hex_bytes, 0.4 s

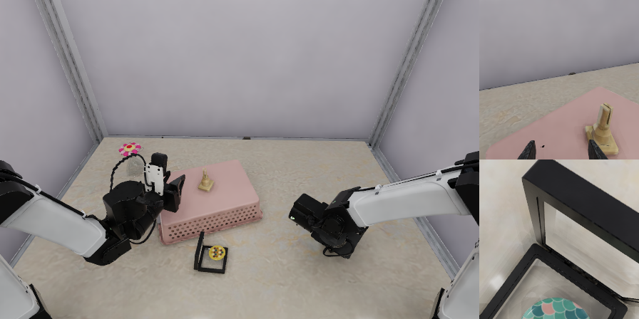R 279 627 422, 38 80 46, 77 0 -64, 43. L -164 490 517, 32 6 95, 95 0 -32, 42. Camera 650, 1 64 77, 100 -2 0

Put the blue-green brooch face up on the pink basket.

87D7E174C82880281BAC68008008008008008008EA
